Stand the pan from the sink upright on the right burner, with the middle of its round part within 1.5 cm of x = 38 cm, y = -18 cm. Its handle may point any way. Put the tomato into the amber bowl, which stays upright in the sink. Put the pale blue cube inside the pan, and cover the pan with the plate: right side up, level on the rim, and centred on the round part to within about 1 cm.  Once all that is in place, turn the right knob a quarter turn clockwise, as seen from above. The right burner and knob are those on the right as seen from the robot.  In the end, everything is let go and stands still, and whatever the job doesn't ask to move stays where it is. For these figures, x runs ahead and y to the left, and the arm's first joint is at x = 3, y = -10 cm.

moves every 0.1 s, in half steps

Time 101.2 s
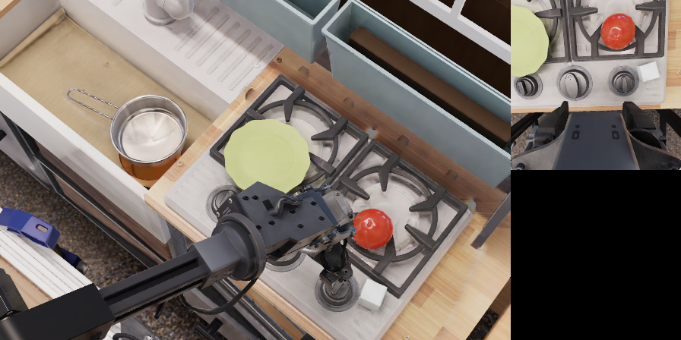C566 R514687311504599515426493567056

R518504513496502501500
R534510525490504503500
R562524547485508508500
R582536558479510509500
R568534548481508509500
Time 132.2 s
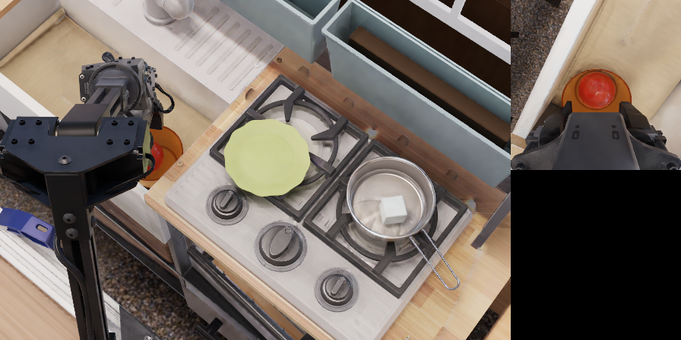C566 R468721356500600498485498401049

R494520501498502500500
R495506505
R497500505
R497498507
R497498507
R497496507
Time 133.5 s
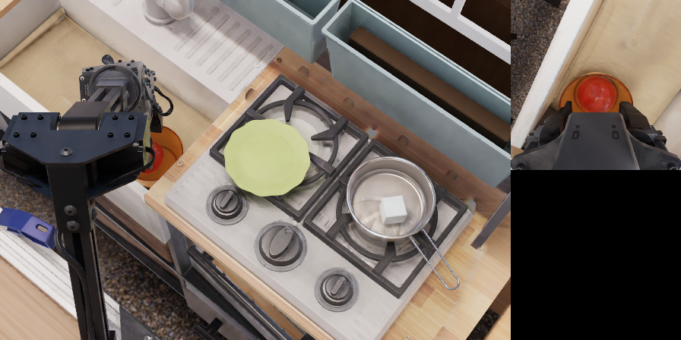C566 R467723357500600498484498401049

R502522490498494498500
R501530492
R499534494500496500500
R500530500
R501522506502496500500
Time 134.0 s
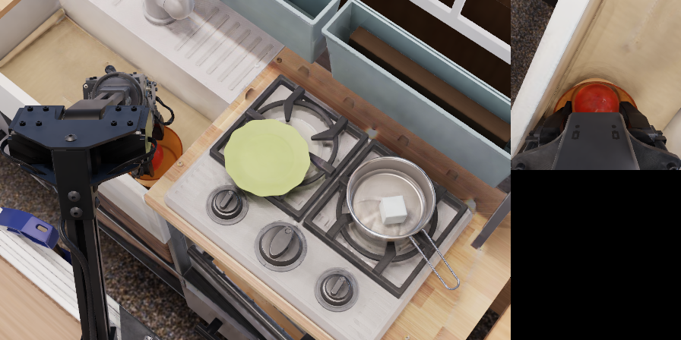C566 R467729357500600499484499401049

R501518504
R502518500
R502514498500498500485
R501514496498498500485
R501510492496498501491
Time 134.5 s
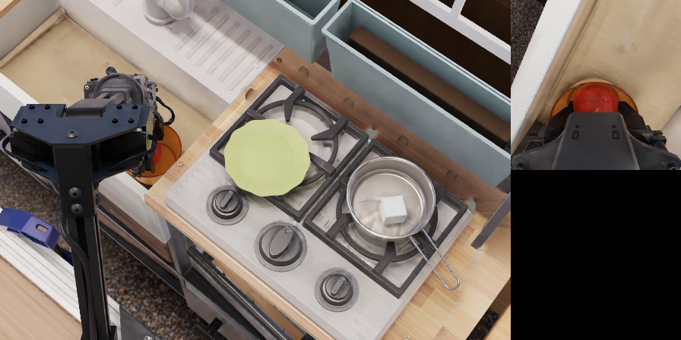C566 R467730358500600501485501401043

R501510492496496501492
R503510493496496499492
R501510492496498499492
R500498490
R502488486
R501470492
R499458496
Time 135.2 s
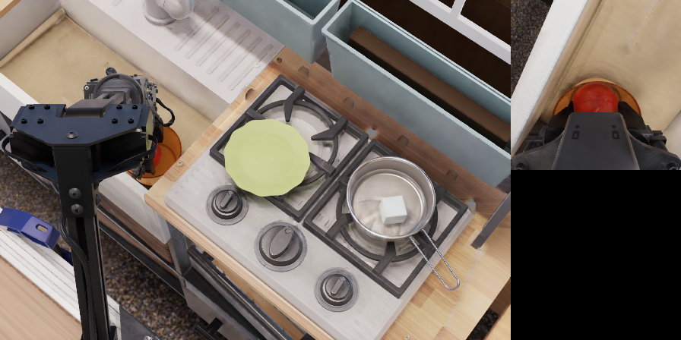C566 R467730356500600499485499401042

R502458498
R501462504
R501472504
R500480502
R498484502
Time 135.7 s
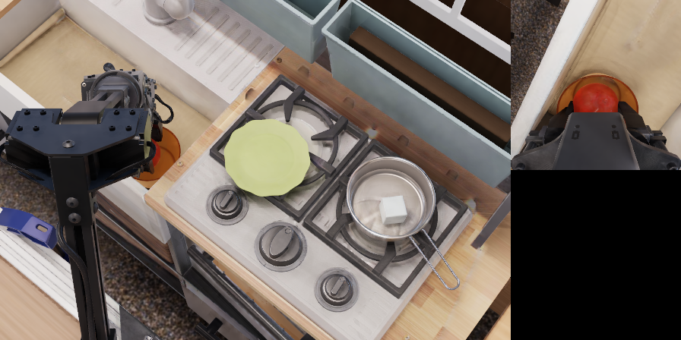C566 R467726356500600498485498401042

R501484504
R501484504
R501484504
R500488502
R500492502
hold
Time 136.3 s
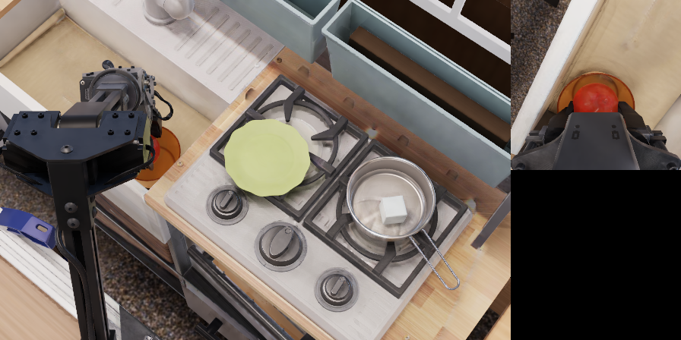C566 R467724356500600499485499401042

hold
hold
R504512497498500500490
R506526497
R505534503
R502534510502502502490
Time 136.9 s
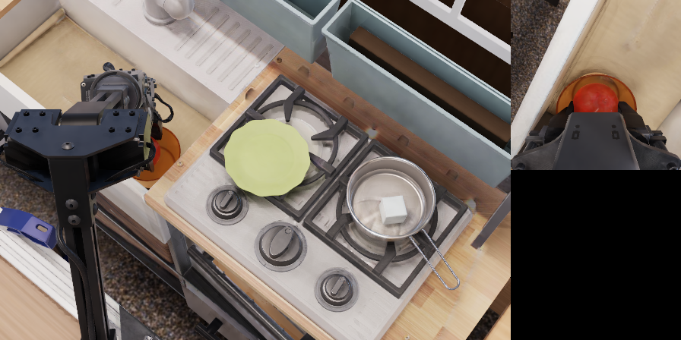C566 R467727356500600499486499401042

R501530506
R500520502
R501512504500502500514
R501508504500502500507
R502508502
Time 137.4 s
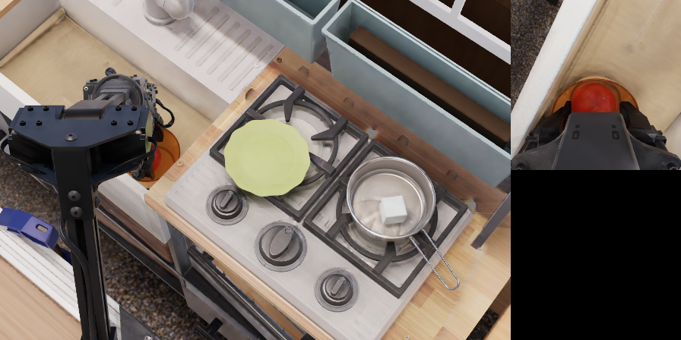C566 R467729356500600499487499401049

R502508502
R502508502
R500506502
R500506500
R502506500
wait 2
R500504498
hold
R501484494
R501464492
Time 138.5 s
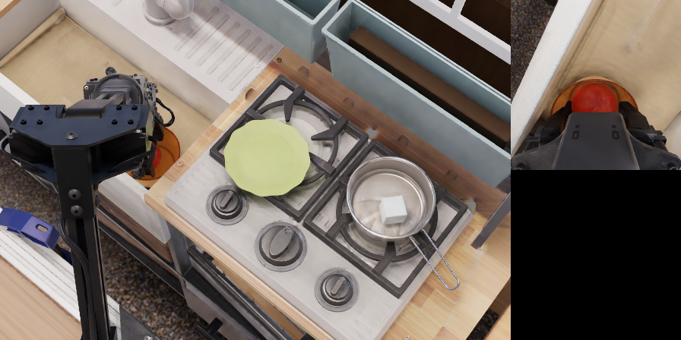C566 R467729357500600499487499401048

R500426500500500500469
R501398506502500500469
R502376512508506501479
R503372504506512501481
R516386487506534499481
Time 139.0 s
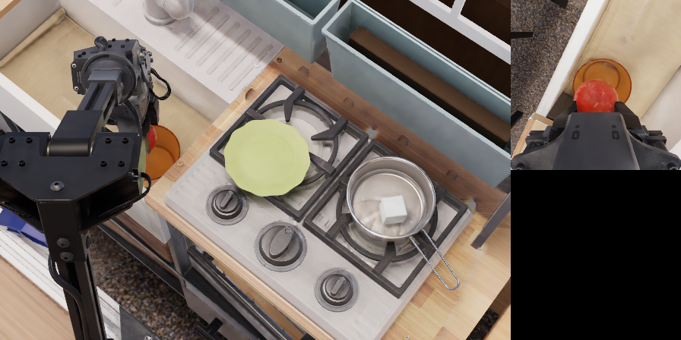C566 R468709355500600496479496402036

R531404475506550497482
R555432473513546490490
R575452476522542483490
R599470473536528472490
R615480470545514465490
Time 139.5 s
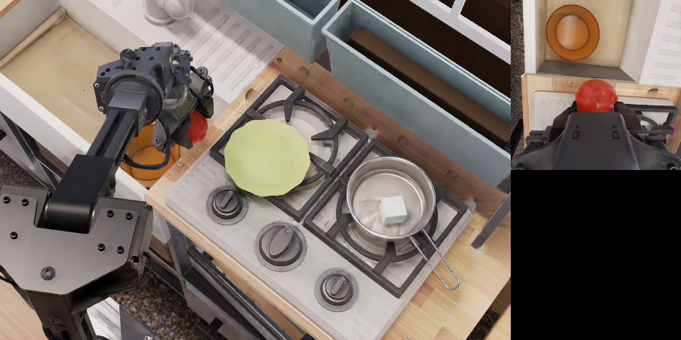C566 R486697350516597515450521416036

R606482453549502464490
R596480441553496464490
R551484421555482475490
R508490410555470488490
R491506431533476493490
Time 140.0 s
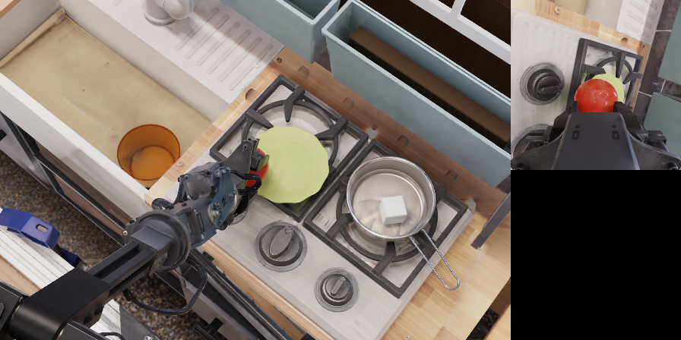C566 R500697335527575560472566431030

R487522455512488502490
R495520481504494501493
R504520487
R505512493
R500500500
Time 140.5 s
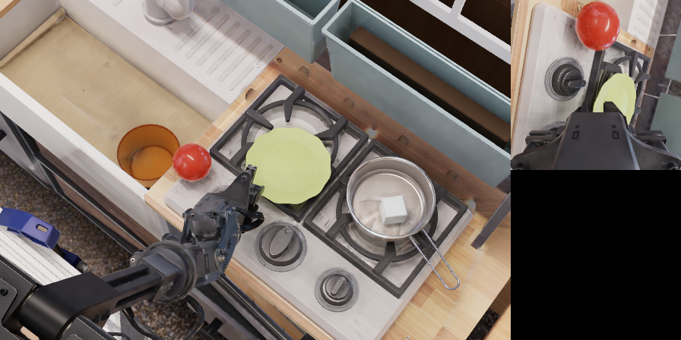C566 R500700331524572565474570433018

R500500500
hold
hold
R498494500
R498494500
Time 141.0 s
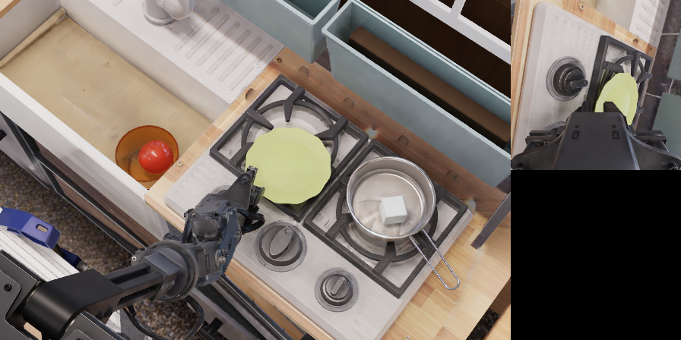C566 R500701331524572565474569433018

hold
hold
hold
R500496500500504500500
R498492502502506500500
R495492505502510498500
